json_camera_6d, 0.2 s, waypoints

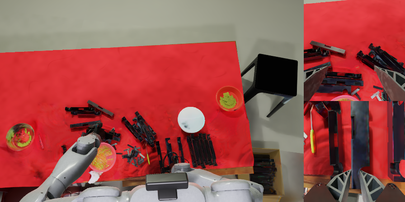R 109 382 1417, -14 13 98, 99 -6 15, 12. L -250 147 1333, 17 -29 94, 97 19 -12, 83. Camera 1524, -1 -34 -94
{"right": {"position": [0.109, 0.382, 1.417], "rotation": [-0.075, -0.990, 0.118, 0.987, -0.057, 0.151], "gripper": 0.012}, "left": {"position": [-0.250, 0.147, 1.333], "rotation": [0.140, -0.939, -0.314, 0.975, 0.186, -0.122], "gripper": 0.083}}

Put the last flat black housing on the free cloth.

{"right": {"position": [0.108, 0.384, 1.424], "rotation": [-0.077, -0.990, 0.119, 0.986, -0.058, 0.154], "gripper": 0.000}, "left": {"position": [-0.250, 0.147, 1.333], "rotation": [0.140, -0.939, -0.314, 0.975, 0.186, -0.122], "gripper": 0.083}}
